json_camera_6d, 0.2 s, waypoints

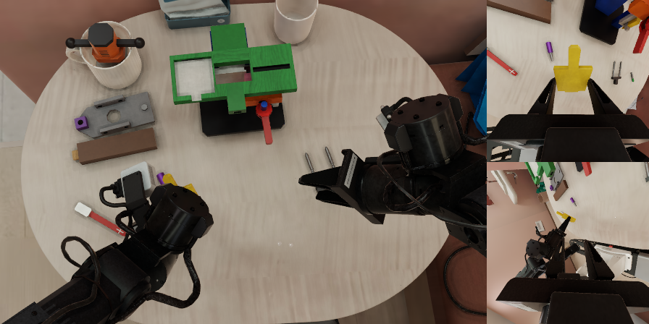R 97 35 671, -70 4 71, 63 49 60, 31. L -93 71 805, 13 -30 95, 90 -36 -24, 55. Camera 910, 0 -26 -97
{"right": {"position": [0.097, 0.035, 0.671], "rotation": [0.326, -0.869, 0.372, 0.633, 0.493, 0.597], "gripper": 0.031}, "left": {"position": [-0.093, 0.071, 0.805], "rotation": [-0.416, -0.882, -0.222, 0.900, -0.365, -0.238], "gripper": 0.055}}

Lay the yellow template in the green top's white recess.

{"right": {"position": [0.075, 0.040, 0.658], "rotation": [0.391, -0.783, 0.484, 0.638, 0.610, 0.470], "gripper": 0.030}, "left": {"position": [-0.074, 0.070, 0.787], "rotation": [-0.152, -0.907, -0.392, 0.974, -0.071, -0.213], "gripper": 0.015}}
